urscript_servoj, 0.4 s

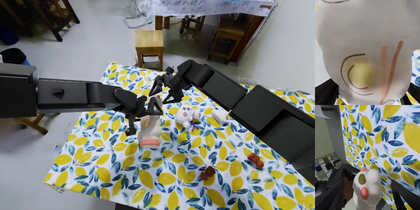R joints -40 15 54 -75 -94 -31 68, 540 26 168, -20 69 -69, -1 -71 -71, 77. L joints 62 -37 -106 95 -49 -13 21, 469 47 150, -1 -70 -71, 8 71 -70, 89. Torso joints 20. Base. Camera 219 24 646, 52 1 -86, 1 -100 0
servoj([-0.7059, 0.2635, 0.9486, -1.3145, -1.6392, -0.5390, 1.1928]) # right
rq_move(59) # right
servoj([1.0766, -0.6472, -1.8421, 1.6594, -0.8494, -0.2210, 0.3625]) # left
rq_move(28) # left
set_torso([0.020])
set_base([0.000, 0.000, 0.0000])

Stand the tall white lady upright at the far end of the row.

servoj([-0.7052, 0.2493, 0.9486, -1.3079, -1.6350, -0.5378, 1.1928]) # right
rq_move(56) # right
rq_move(133) # left
set_base([0.000, 0.000, 0.0001])
